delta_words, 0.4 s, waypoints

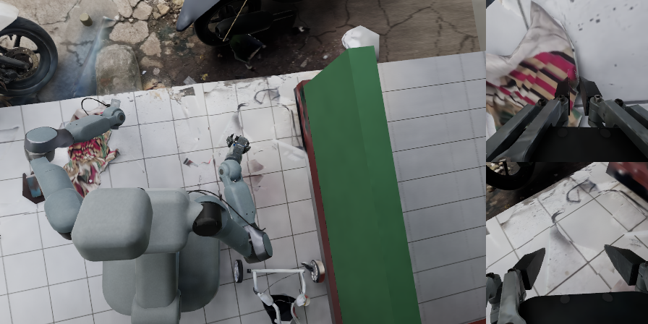R 198 1448 185, 27 76 59, 91 0 -41, 81. L -513 1659 305, -33 93 14, 93 35 -13, 13. Camera 1683, 14 99 4, 99 -14 0

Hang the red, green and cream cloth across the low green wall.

R right 0 tipaway 0 close 1 L right 111 up 22 away 20 cw 12 close 13
